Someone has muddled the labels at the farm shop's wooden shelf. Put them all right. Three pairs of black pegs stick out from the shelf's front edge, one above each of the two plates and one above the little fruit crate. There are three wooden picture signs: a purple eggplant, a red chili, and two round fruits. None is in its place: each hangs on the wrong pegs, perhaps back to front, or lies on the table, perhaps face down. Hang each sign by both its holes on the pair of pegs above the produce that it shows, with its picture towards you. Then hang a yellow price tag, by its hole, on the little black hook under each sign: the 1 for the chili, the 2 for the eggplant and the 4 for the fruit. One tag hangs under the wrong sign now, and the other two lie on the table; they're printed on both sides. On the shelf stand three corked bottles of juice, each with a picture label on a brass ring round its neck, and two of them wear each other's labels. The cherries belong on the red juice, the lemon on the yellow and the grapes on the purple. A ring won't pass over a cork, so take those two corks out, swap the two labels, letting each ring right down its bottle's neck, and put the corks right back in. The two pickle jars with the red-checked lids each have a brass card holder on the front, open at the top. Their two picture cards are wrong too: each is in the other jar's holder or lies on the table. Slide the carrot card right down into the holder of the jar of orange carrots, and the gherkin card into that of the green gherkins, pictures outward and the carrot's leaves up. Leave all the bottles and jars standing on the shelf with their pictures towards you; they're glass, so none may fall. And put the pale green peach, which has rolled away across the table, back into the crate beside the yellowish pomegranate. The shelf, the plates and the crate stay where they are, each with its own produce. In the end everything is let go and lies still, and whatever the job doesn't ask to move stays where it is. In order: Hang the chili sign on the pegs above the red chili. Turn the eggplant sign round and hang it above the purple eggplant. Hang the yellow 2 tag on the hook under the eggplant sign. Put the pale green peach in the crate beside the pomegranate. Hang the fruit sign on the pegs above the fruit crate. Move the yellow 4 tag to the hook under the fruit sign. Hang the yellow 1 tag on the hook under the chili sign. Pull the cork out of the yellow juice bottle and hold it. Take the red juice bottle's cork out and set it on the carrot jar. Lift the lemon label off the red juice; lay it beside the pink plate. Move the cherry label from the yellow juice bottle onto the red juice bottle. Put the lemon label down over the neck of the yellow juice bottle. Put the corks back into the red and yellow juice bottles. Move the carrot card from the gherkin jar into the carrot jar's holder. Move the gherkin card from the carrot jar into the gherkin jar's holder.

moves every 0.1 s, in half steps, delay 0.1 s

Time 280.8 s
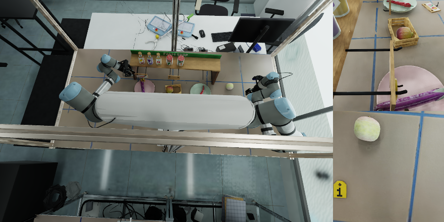C573 R697829386496600495600504506088 L416831444564577497493502400030

L526532505
L522526503
L518520501
L516518501
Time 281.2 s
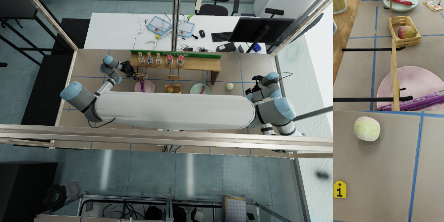C573 R697829386496600495600504506088 L420835445564577497493502400030

L510512502
L508508502
L504504500500500500470
L502502500500500500470
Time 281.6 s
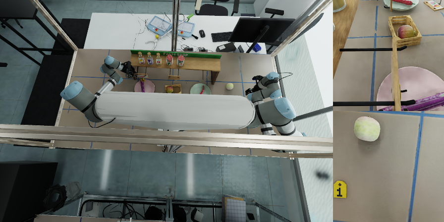C573 R697829386496600495600504506088 L421836445564577497493502400030

L500500500500500500470
hold
L500500500500500500481
L500500500500500500493
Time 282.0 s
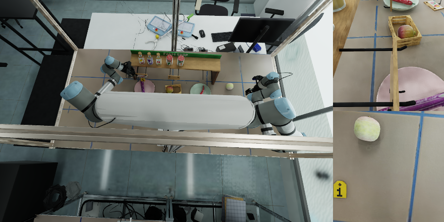C573 R697829386496600495600504506088 L421836445564577497493502400007

L500500500500500500493
L500500500500500500493
hold
hold
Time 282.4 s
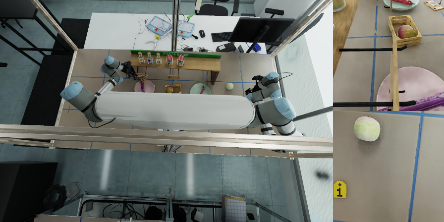C573 R697829386496600495600504506088 L421836445564577497493502400007

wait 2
L500498500
L500496498498500500493
L500494498
L500492496496498500493
L500490492492498500493
L500490490490498500493
L497492486488500501493
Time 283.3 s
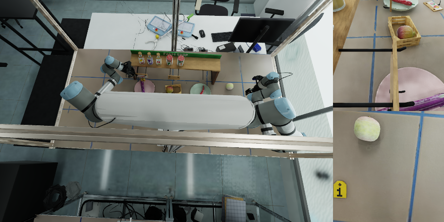C573 R697829386496600495600504506088 L421836444564577496494500400007

L499494484488500501493
L499494484490500500493
L497494484490500500493
L497492486490500500493
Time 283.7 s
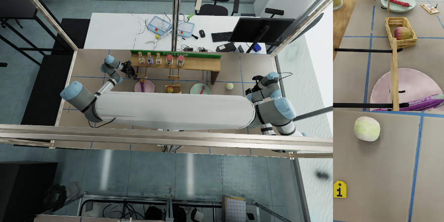C573 R697829386496600495600504506088 L421835442563577492493495400007

L497490486492500500493
L497490486492500500493
L497490486492500500493
L497490486494500500493
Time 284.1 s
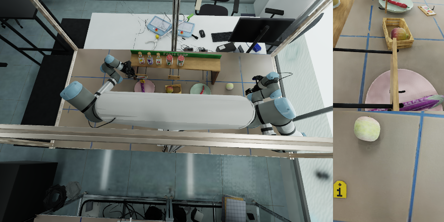C573 R697829386496600495600504506088 L421834440563577489493491401007

L497492486
L497492486
L497492486
L497494486
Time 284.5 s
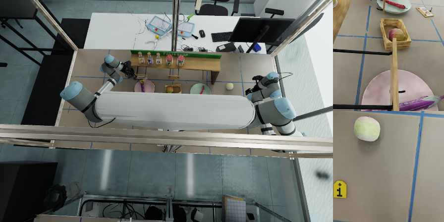C573 R697829386496600495600504506088 L421833439563576488493490401007

L495494486
L495494484
L497494482
L497494480
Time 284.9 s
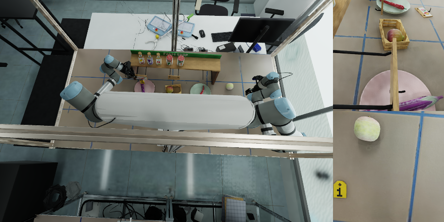C573 R697829386496600495600504506088 L421833437563576488493490401007

L497496478
L497496478
L497496476
L497490474
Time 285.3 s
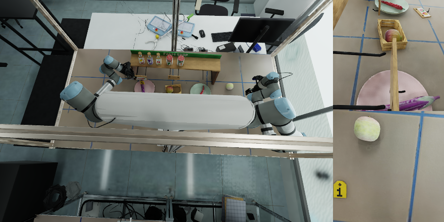C573 R697829386496600495600504506088 L420832435563576488493490401007

L497484472
L499478472
L499474470
L499472470
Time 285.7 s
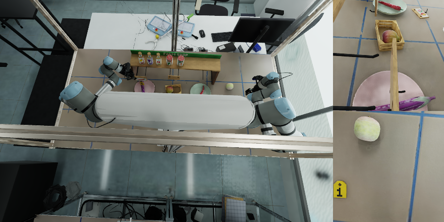C573 R697829386496600495600504506088 L420830432563576488493490401007

L497470470
L497478476
L495484484
L496490490
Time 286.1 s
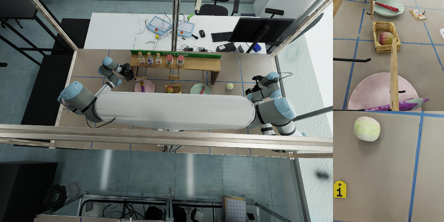C573 R697829386496600495600504506088 L420827428563576488493490401007

L496494496
L498496498
hold
hold
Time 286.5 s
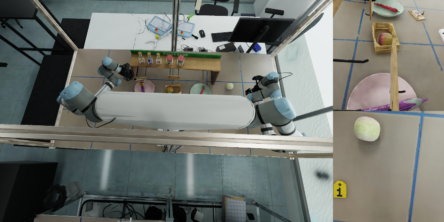C573 R697829386496600495600504506088 L420826428563576488493490401007

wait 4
L524498501
L590492504498500502493
L684480499
L785464482496500502493
L751468480
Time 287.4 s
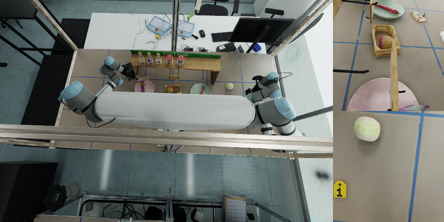C573 R697829386496600495600504506088 L433825428563577487494489401007

L802452449494500502493
L724460453
L763444425
L697456436
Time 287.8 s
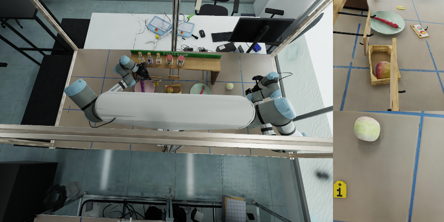C573 R697829386496600495600504506088 L465820424562577486494487401007

L722442413496502500493
L715434401
L688438407
L637452427
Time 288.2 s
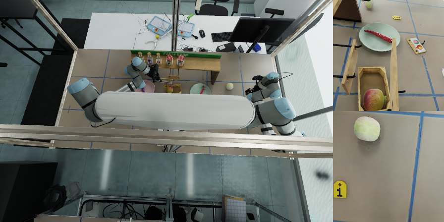C573 R697829386496600495600504506088 L491813414562577485493486401007

L586470452
L547484472
L525492485
L514496491
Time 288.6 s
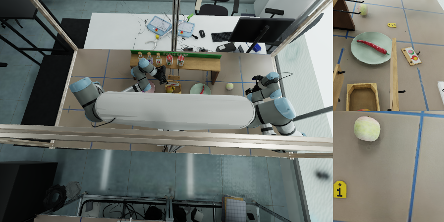C573 R697829386496600495600504506088 L500810408562577484493485401007

L508498496
L506498498
hold
hold
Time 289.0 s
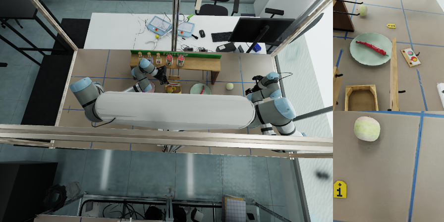C573 R697829386496600495600504506088 L502809408562577484493485401007

hold
L506504504
L527516515498500500493
L558532529
L598552545
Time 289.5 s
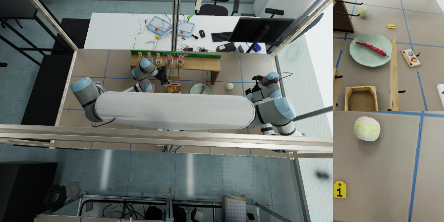C573 R697829386496600495600504506088 L504810408562577484493485401007

L639568557496498498493
L677578563
L709584564
L733582558496500500493
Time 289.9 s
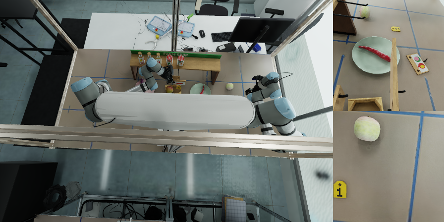C573 R697829386496600495600504506088 L521818415562576483493483402007

L747576548496500500493
L692556531
L693546518496500500493
L693538508
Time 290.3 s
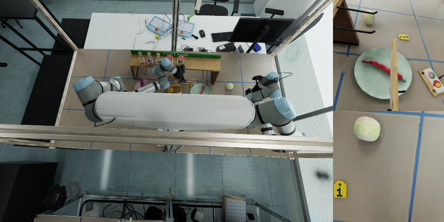C573 R697829386496600495600504506088 L548827421562576482493482402007

L698532498496500498493
L696524490
L677514483496500498493
L645508481
